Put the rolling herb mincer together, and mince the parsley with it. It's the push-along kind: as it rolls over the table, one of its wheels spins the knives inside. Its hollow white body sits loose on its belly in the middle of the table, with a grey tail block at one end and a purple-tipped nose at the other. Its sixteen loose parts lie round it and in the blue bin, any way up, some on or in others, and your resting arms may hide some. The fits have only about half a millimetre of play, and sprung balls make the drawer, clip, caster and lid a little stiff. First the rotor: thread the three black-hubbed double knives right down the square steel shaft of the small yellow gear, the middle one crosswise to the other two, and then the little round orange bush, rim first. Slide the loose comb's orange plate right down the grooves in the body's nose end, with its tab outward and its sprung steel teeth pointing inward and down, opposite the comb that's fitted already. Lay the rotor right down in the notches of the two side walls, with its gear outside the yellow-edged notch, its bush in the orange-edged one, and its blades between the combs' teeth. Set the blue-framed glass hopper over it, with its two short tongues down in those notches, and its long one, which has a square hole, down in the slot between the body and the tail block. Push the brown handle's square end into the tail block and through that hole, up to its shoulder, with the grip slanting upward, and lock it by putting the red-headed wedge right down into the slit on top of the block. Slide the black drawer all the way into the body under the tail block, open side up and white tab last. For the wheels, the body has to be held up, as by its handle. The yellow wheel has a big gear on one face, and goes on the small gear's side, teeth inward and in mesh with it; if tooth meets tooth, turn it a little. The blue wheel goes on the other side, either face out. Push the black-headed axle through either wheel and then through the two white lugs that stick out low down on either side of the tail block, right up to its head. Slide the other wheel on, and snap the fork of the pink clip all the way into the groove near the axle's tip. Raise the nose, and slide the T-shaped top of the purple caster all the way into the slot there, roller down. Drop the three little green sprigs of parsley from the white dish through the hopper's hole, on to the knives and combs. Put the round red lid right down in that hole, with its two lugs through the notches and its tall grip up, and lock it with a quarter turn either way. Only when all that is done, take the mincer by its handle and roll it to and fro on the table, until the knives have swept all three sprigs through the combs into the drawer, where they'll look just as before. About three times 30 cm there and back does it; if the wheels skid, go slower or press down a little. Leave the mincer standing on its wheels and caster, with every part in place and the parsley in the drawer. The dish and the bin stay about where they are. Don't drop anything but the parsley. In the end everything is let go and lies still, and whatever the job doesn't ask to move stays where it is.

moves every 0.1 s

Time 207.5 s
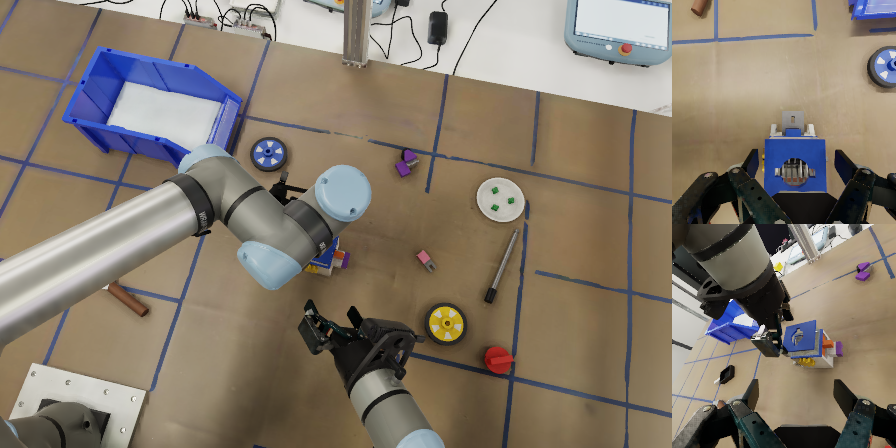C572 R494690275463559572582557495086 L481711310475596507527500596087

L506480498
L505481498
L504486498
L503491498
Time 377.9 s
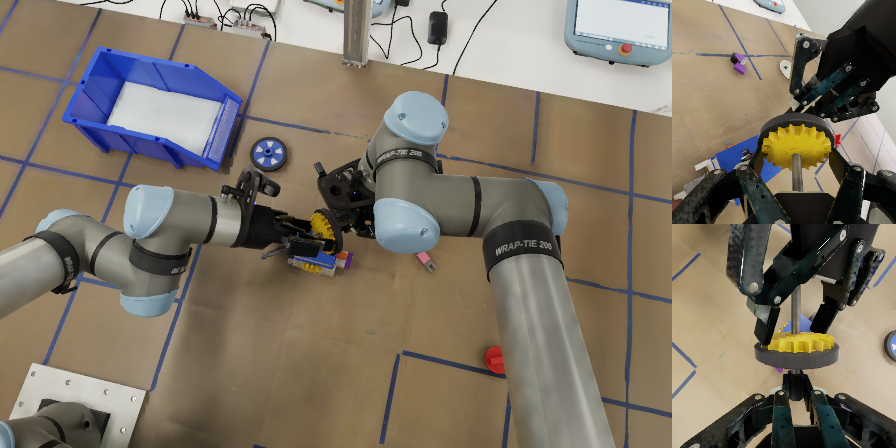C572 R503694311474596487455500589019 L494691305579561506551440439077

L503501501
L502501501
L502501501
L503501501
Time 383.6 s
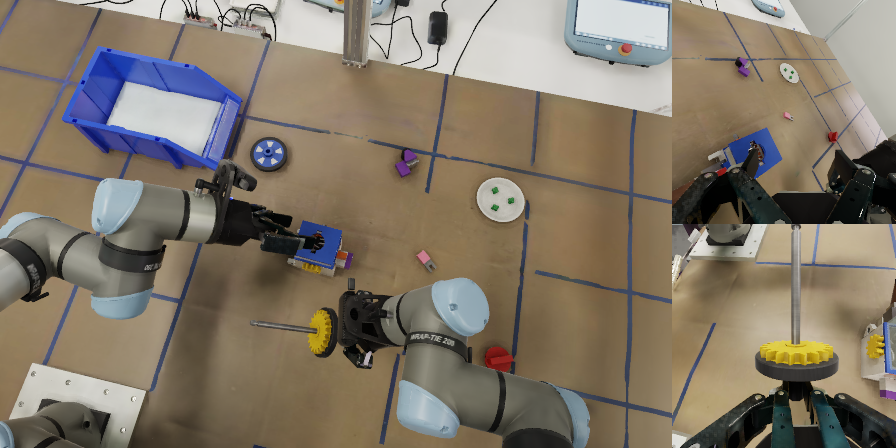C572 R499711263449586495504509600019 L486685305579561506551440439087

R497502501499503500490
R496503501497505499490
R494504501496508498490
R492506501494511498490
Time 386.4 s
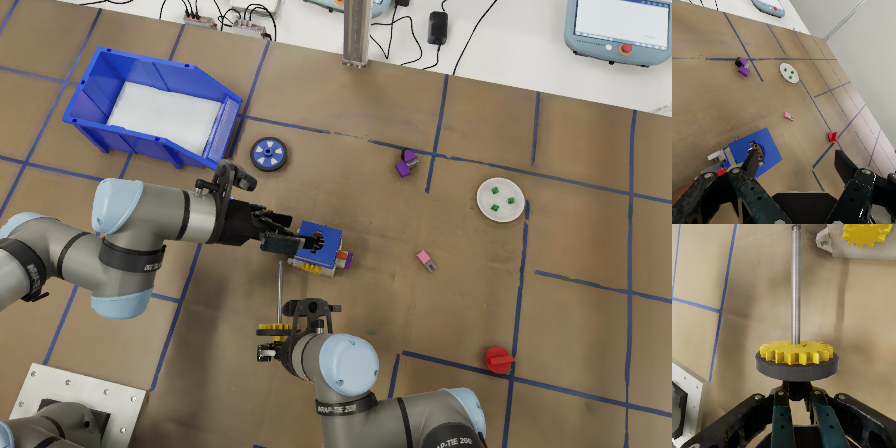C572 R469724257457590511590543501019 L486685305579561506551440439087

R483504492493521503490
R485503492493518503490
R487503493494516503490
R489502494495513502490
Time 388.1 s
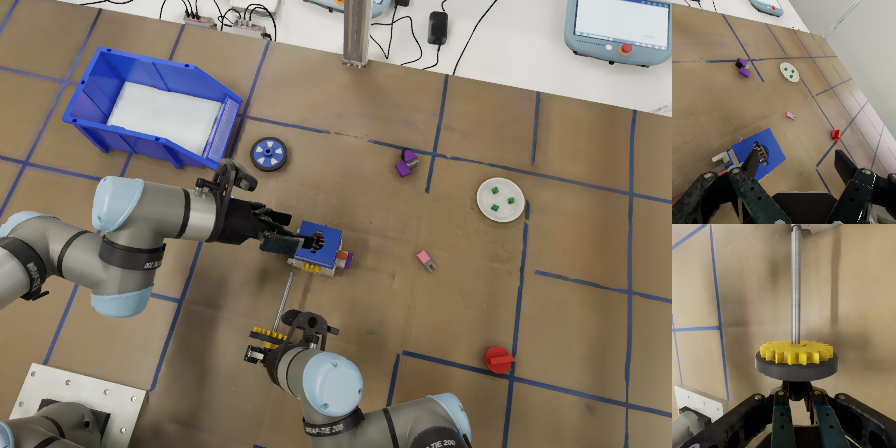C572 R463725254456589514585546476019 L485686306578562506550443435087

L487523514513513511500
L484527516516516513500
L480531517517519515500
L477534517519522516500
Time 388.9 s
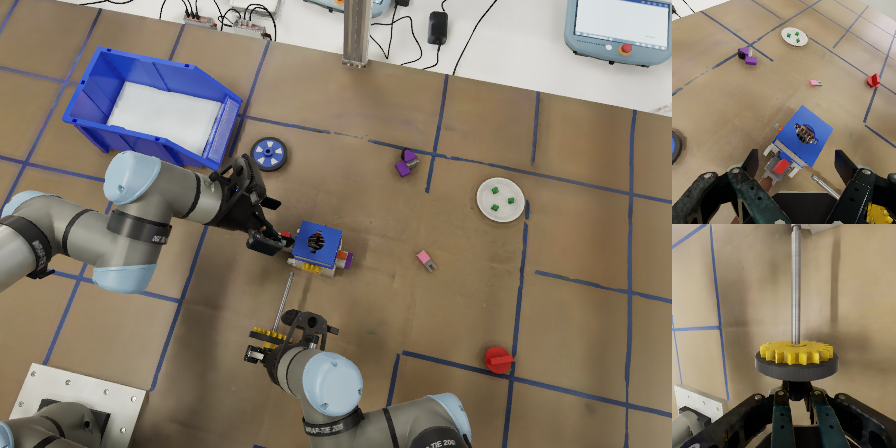C572 R463725254456589514585546476019 L475700314561579502532477408087

L467534511516533518500
L466533509515534517500
L467530507513534516500
L468527505511533515500
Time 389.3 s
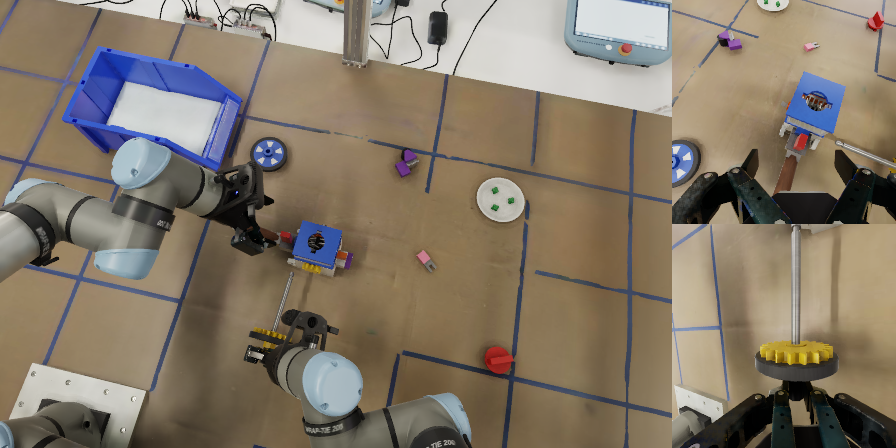C572 R463725254456589514585546476019 L467708316549587498507493401087

L470524504509531513500
L472521503507528511500
L476517502505524509500
L480514501504520508500
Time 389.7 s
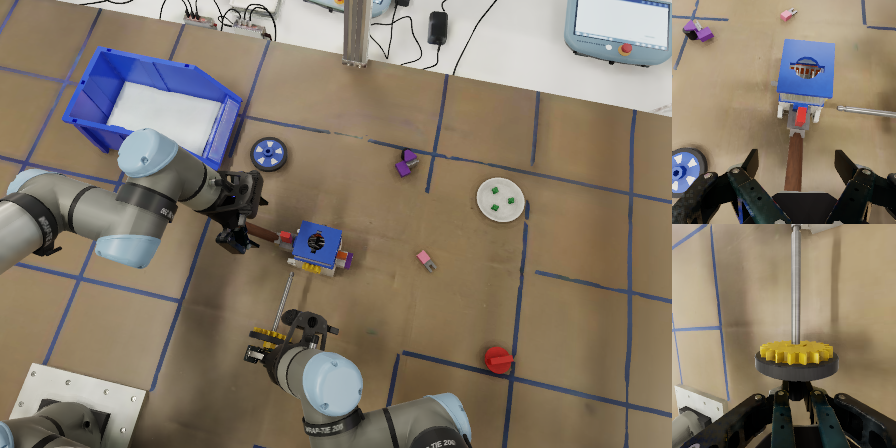C572 R463725254456589514585546476019 L461713317539592493484499401087

L485510501502515506500
L490507500501510504500
L494504500501505502500
L497503500
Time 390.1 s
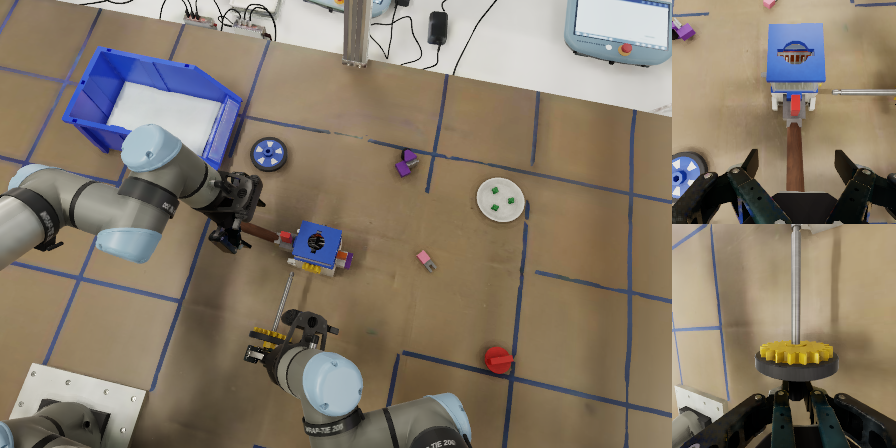C572 R463725254456589514585546476019 L458714317535593491474500403087

L498502500
L499502500
hold
hold
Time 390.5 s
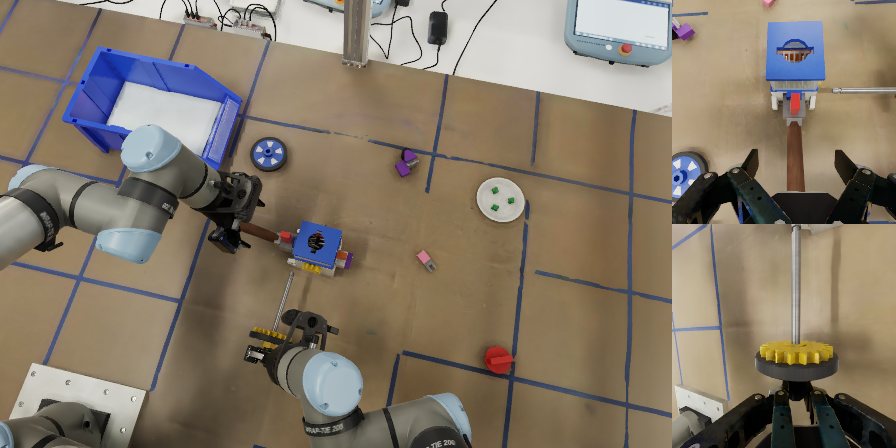C572 R463725254456589514585546476019 L458715317535593491474500403087

hold
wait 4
L501501500499500500460
L502504500499501500460
L502506499499501500460
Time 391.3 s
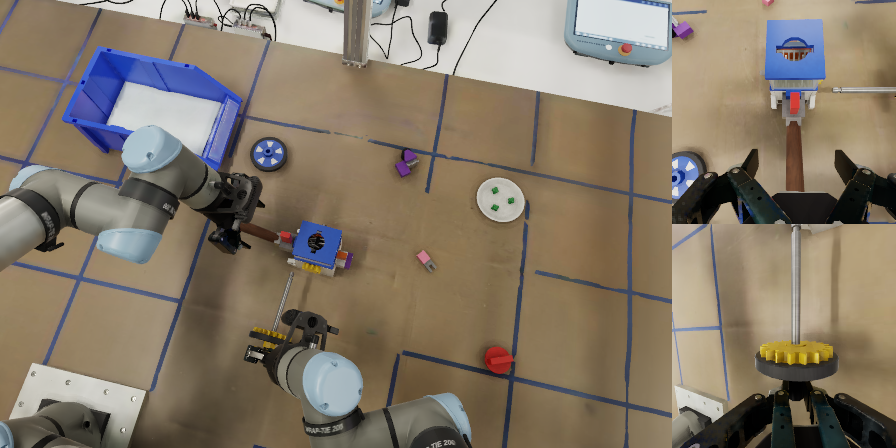C572 R463725254456589514585546476018 L458716317535593491474500403082

L503507499
L504508499500501500465
L504508500500500500480
L504509499500500500494
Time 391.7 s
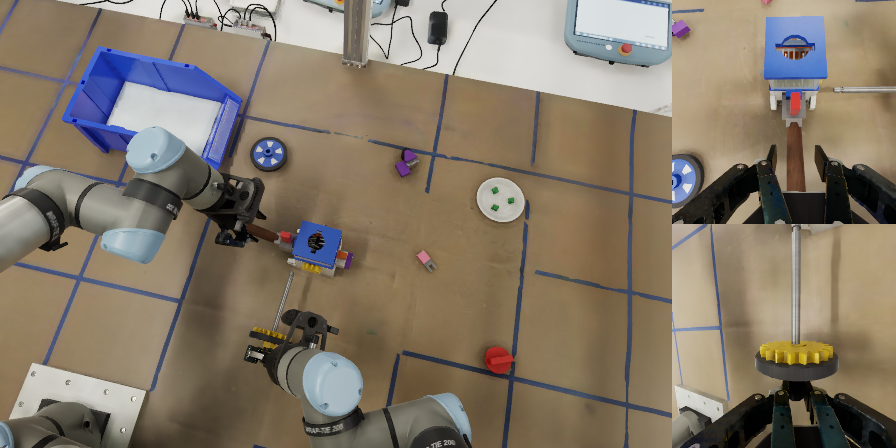C572 R463725254456589514585546476018 L458717317534593490473500404046

L504509499500500500494
L505513498
L506516498
L506514498
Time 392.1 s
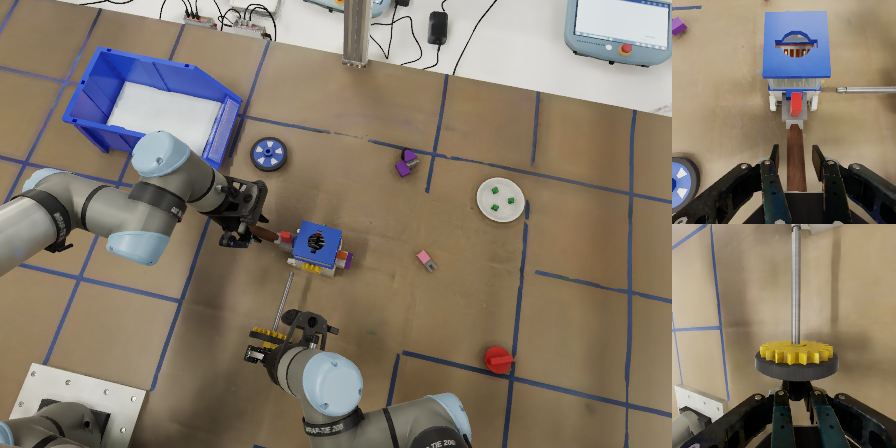C572 R463725254456589514585546476018 L459720316535593490474500404042

L506516498
L506516498
L506515498
L505512498
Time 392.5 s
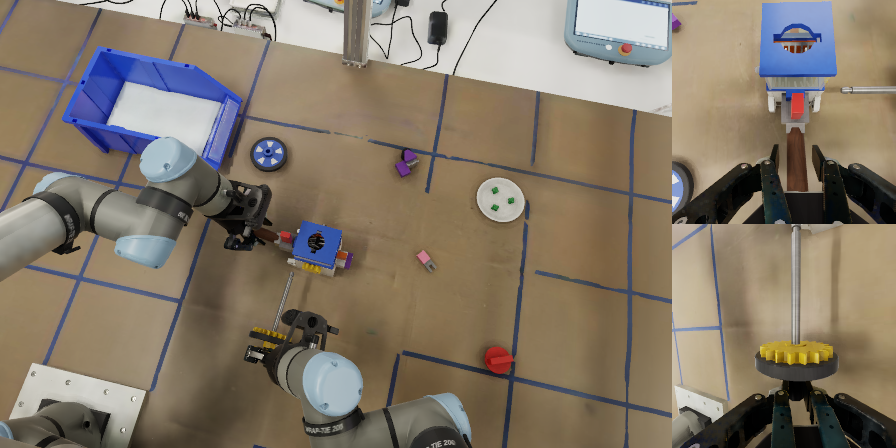C572 R463725254456589514585546476018 L461724316535593490474500404042

L504510499
L503507499
L503506499
L502504499500500500460
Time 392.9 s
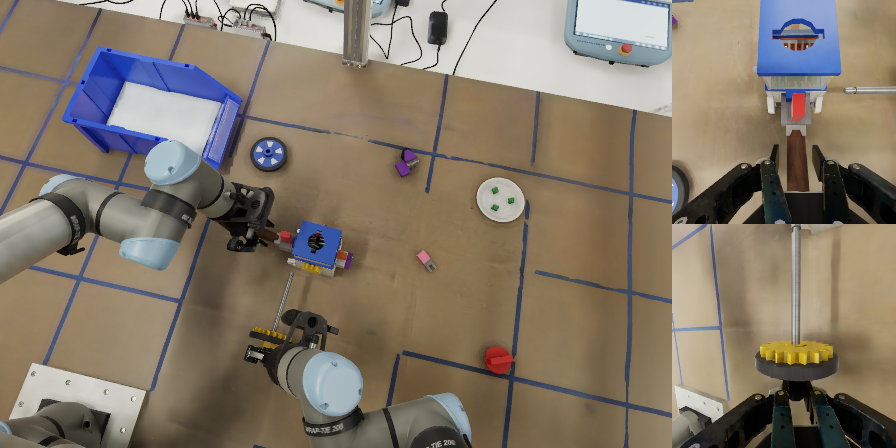C572 R463725254456589514585546476018 L462726316535593490474500404042

L501503499500500500460
L501502499500500500460
hold
L501500500500500500469
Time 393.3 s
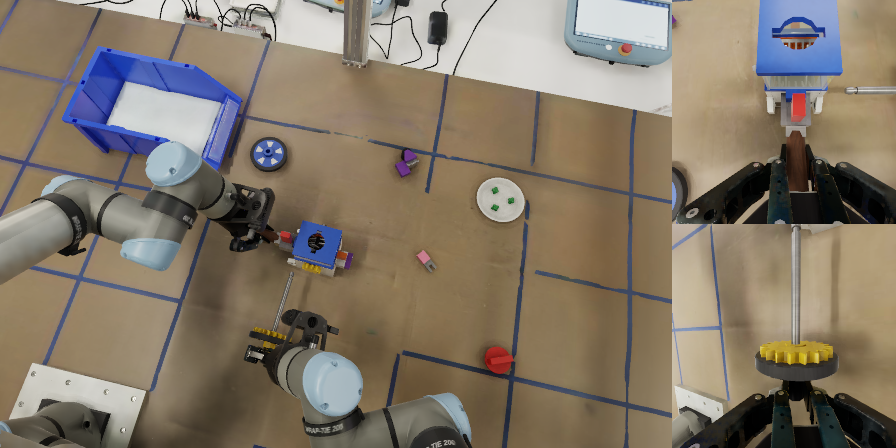C572 R463725254456589514585546476018 L462726316535593490474500404022

L501500500500500500478
L500500499500501500478
L500500499500501500478
hold
hold
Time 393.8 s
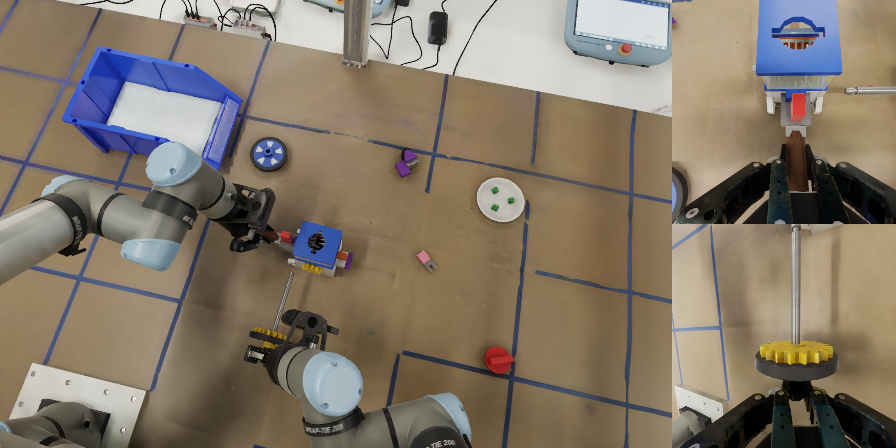C572 R463725254456589514585546476018 L462727316535593490473500404022

hold
hold
L502496500501500503490
L504492500502499506490
L506488499503499509490
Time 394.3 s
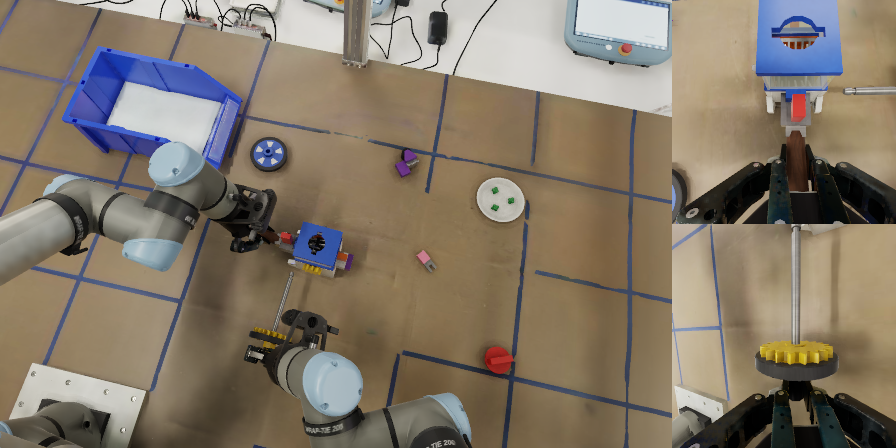C572 R463725254456589514585546476018 L462726315532594490473499404022

L507485499504499510490
L508483500504500511490
L509482499504500511490
L509482499504500512490
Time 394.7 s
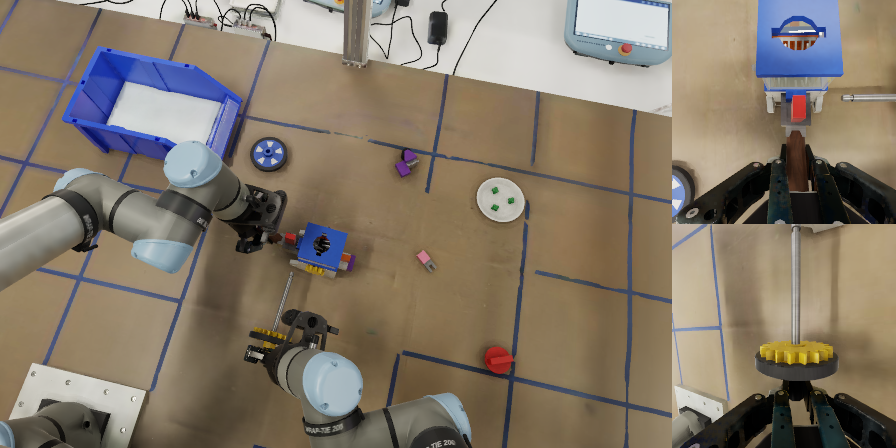C572 R463725254456589514585546476018 L464723315524597493473499404022

L509481499504500512490
L507485500503500509490
L505489501503499506490
L503493501502499503490
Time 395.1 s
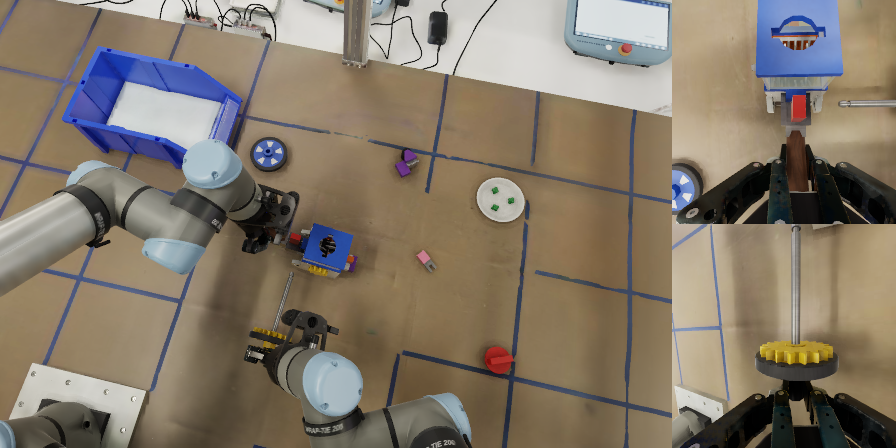C572 R463725254456589514585546476018 L465720314515599495473499404022

L502495502
L501496502
L501497502
L500497502
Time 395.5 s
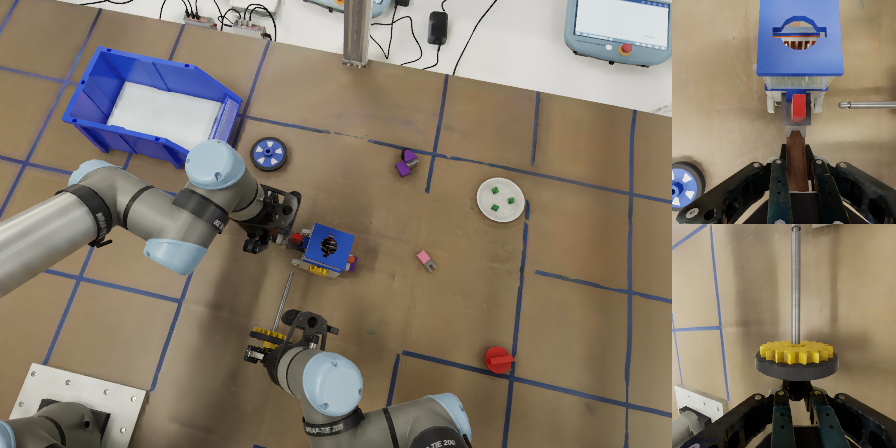C572 R463725254456589514585546476018 L466719314515599496474500404022

L500498501
hold
hold
hold
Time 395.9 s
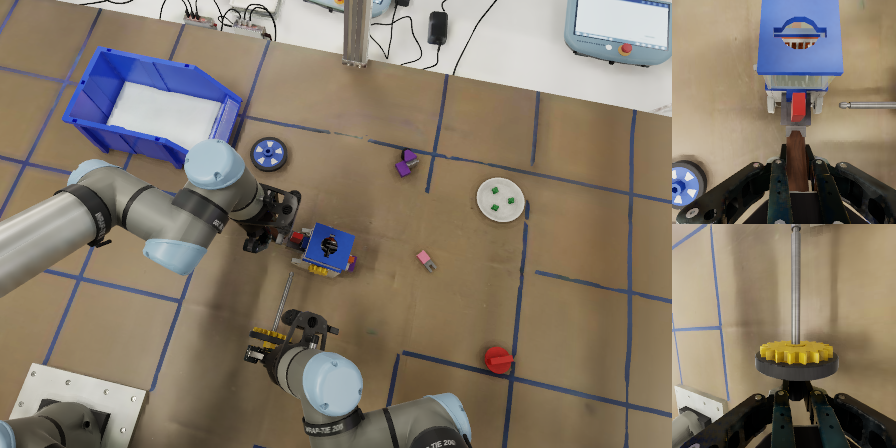C572 R463725254456589514585546476018 L466719315515599496474500403022

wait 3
R500503503500500499490
R500506506500501498490
R500506506
R499507509501502498490
R499507509
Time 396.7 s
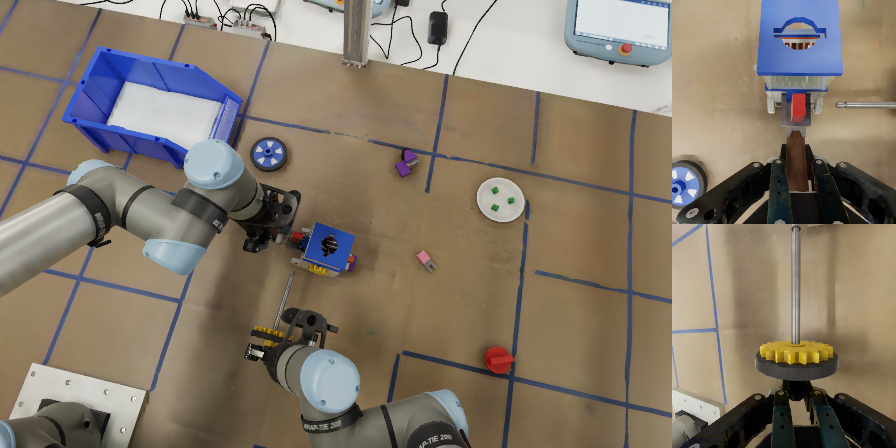C572 R463727255458589515586545475018 L466719315515599496474500404022

R499507509501502498490
R499506508
R500504507
R500503506
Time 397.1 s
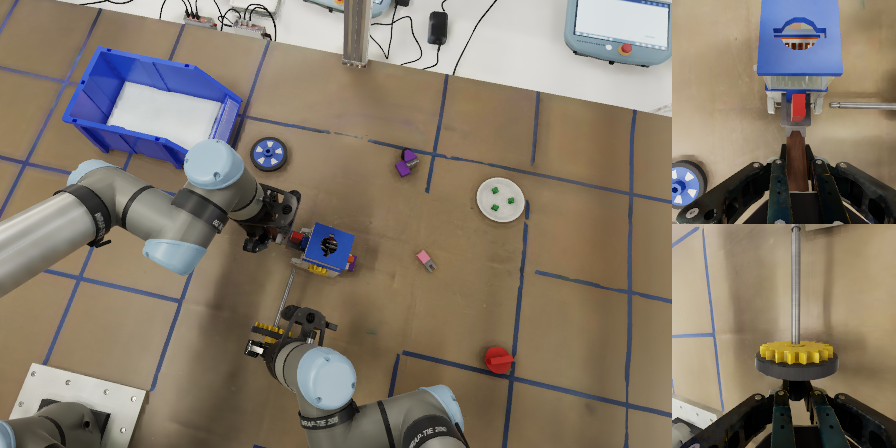C572 R463729257459590516586544474018 L466719315515599496474500404022

R500502505
R500502505
R501501505
R501501505
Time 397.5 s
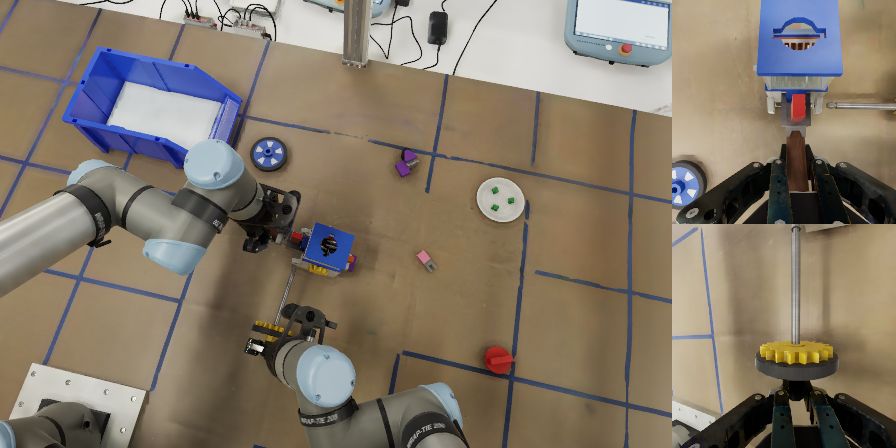C572 R463729258459590516586544474018 L466719314515599496474500404022

R501501506
R501501506
R501501506
R501501506
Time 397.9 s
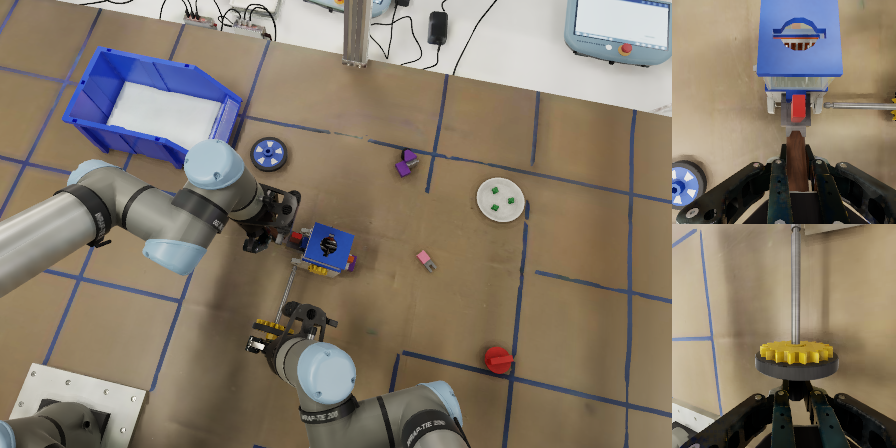C572 R463730258459590516586543474018 L466719314515599496474500404022

R501500506
R501500506
R501499506
R501499505
